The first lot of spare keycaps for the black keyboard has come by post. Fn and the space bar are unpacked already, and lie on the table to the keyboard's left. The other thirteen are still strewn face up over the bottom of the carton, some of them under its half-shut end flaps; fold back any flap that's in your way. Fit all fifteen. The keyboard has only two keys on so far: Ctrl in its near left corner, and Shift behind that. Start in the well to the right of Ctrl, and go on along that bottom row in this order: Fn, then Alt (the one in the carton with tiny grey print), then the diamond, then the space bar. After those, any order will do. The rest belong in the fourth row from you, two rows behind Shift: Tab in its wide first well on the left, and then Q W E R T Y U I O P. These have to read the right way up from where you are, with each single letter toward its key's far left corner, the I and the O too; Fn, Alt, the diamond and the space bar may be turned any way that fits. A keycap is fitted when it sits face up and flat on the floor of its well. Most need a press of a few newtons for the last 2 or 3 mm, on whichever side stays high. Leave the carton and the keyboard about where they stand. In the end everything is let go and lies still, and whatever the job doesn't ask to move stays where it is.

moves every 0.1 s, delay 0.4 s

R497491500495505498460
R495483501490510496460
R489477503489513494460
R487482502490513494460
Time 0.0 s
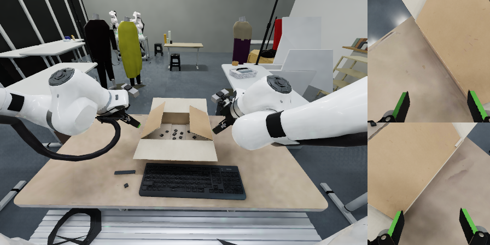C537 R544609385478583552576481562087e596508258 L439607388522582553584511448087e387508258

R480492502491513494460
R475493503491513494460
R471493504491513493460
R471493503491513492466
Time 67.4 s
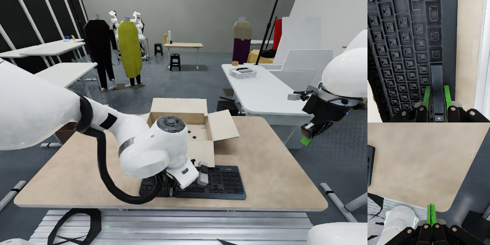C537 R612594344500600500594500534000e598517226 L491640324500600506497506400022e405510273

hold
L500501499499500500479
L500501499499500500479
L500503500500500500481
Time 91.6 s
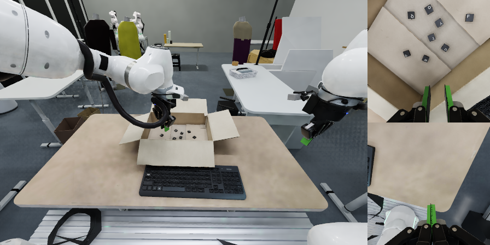C537 R612594344500600500594500534000e598517226 L478612384500600503569502428025e408514291

L504506514500518500500
L505507514500518501500
L504507515500518501500
L504506514500518500500
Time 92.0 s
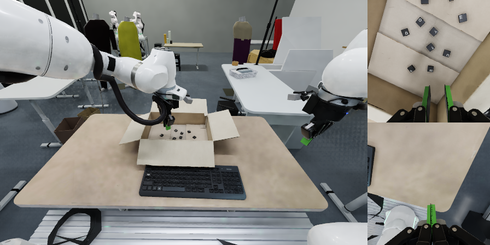C537 R612594344500600500594500534000e598517226 L480614389500600502547501412025e411517296

L503506514500518500500
L503506515500518500500
L505507515500518500500
L505506515500518500500
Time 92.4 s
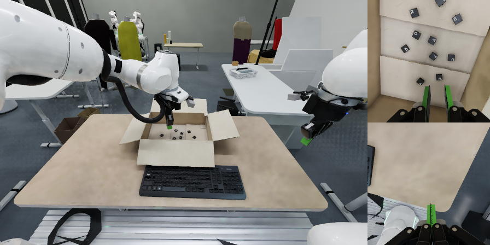C537 R612594344500600500594500534000e598517226 L482618394500600502520502402025e414520301

L504506514500518501500
L503506514499518501500
L503507514499518500500
L503507515500518500500
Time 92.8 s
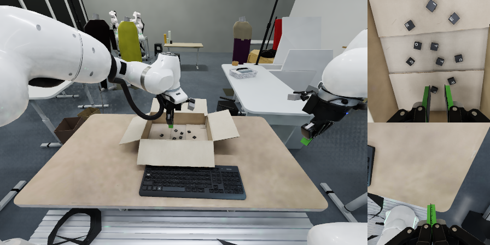C537 R612594344500600500594500534000e598517226 L484620400500600501493501400025e416523306

L504506514500518500500
L505506514500518500500
L504506515500518500500
L503507515500518501500
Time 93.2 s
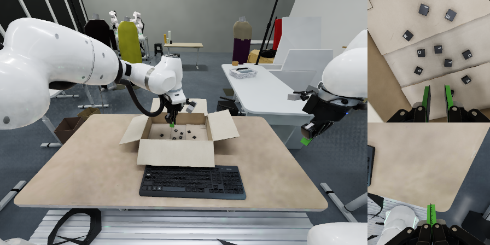C537 R612594344500600500594500534000e598517226 L486624405500600500465500406025e418527311

L504506514499519501500
L503511509499512500500
L500514506500505500500
L499514502501503500500
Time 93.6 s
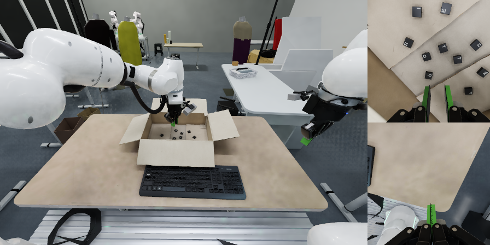C537 R612594344500600500594500534000e598517226 L488627411500600501441501419025e419532316

L501511502501503500500
L500508503
L500507503500502500500
L500506503
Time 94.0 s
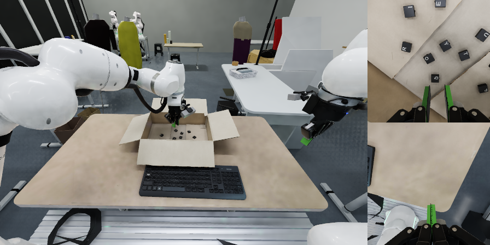C537 R612594344500600500594500534000e598517226 L489632414500600500429500429025e420536320

L500506503
L500507503500502500500
L500505502
L500502502
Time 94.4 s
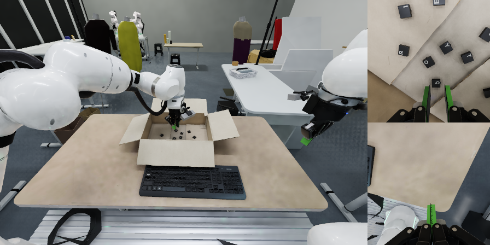C537 R612594344500600500594500534000e598517226 L489635414500600500427500432025e421537321

hold
hold
hold
hold
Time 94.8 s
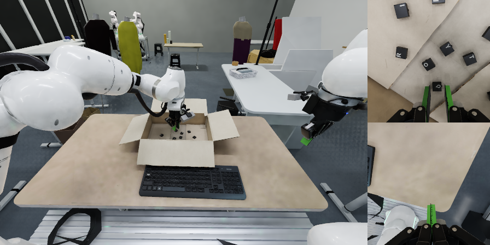C537 R612594344500600500594500534000e598517226 L489638415500600499426499433025e421538322

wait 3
L500503501
L500506501
L500508500
L500508500
L499507500
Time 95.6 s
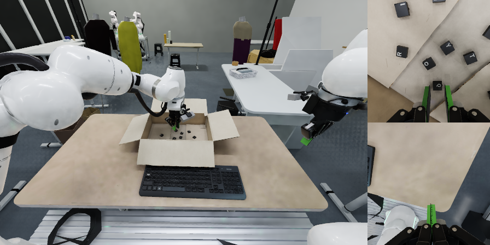C537 R612594344500600500594500534000e598517226 L489638415500600500426500433025e421538322

L499506500
L499503500
hold
hold
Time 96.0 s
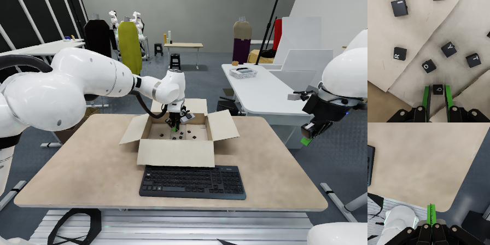C537 R612594344500600500594500534000e598517226 L489641415500600499426500433025e421539323

hold
L500499500500501500475
L500500500500501500475
L500500500500500500478
L500500500500500500486
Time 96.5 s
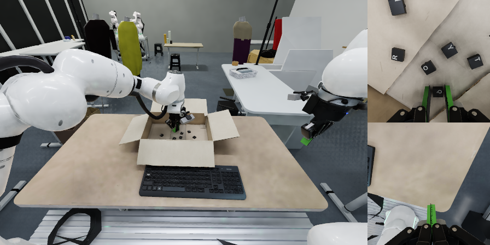C537 R612594344500600500594500534000e598517226 L489642415500600500426500433025e421540323

L500500500500500500486
L500500500500500500486
L499476498500499500490
L499452497500497500490
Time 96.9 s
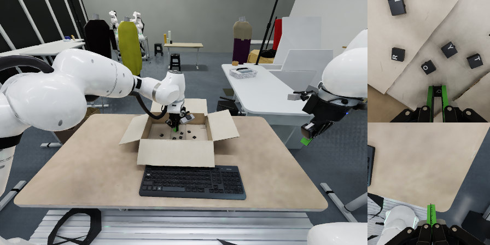C537 R612594344500600500594500534000e598517226 L489642415500600500425500434014e421539323

L497453491500489500490
L497476487500483500490
L498499486500482500490
L498497487500481500490
L497490487500481500490
L496492486500482500490
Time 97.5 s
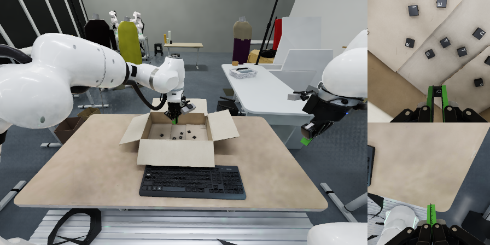C537 R612594344500600500594500534000e598517226 L488626413500600500433500425014e419534318

L496494486500482500490
L497493486501482499490
L497493486501482499490
L497493486500481500490
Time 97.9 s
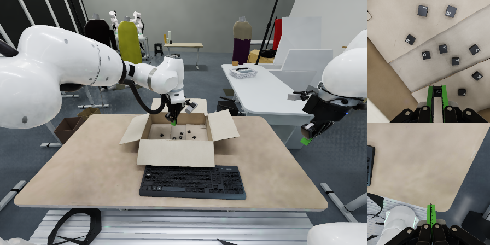C537 R612594344500600500594500534000e598517226 L487624408500600500457500410014e418529314

L497494487500481500490
L498493487500482500490
L496493486500482500490
L497493487500482499490
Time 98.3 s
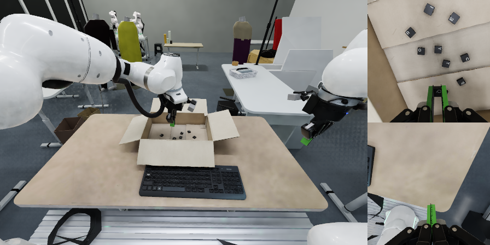C537 R612594344500600500594500534000e598517226 L485621402500600501484501401014e417525308

L497493486500482499490
L497493486501481500490
L497493486501481500490
L497493487500482500490
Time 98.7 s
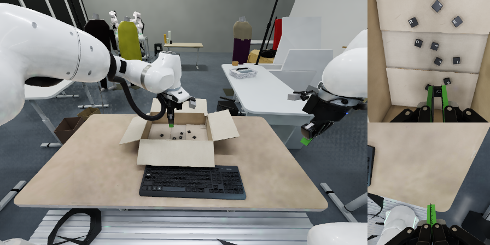C537 R612594344500600500594500534000e598517226 L484618397500600501512501401014e415521304

L496494488500482499490
L497493487500482499490
L497493485501482500490
L498493486501481500490
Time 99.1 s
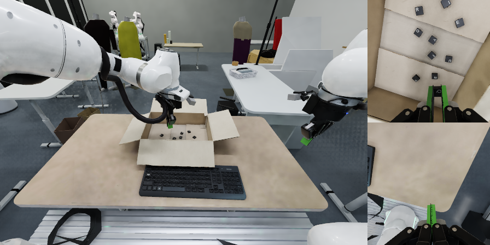C537 R612594344500600500594500534000e598517226 L482615391500600502540502408014e413518299

L497496487500481500490
L496498487500482499490
L496499485500482499490
L496499484501482499490
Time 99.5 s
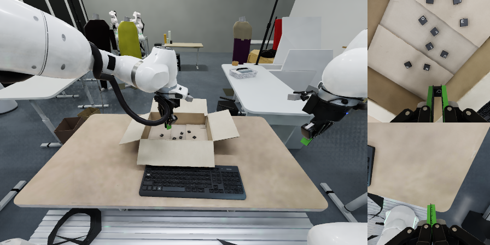C537 R612594344500600500594500534000e598517226 L481612386500600502564502423014e410515294

L497500484501482500490
L497501485500481499490
L497500486500481499490
L496499486501482499490
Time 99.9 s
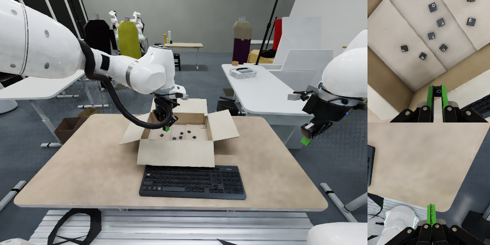C537 R612594344500600500594500534000e598517226 L479611380500600502583501444014e408513289

L497500485501482500490
L497500485500482500490
L496501486500482499490
L496502486501482499490
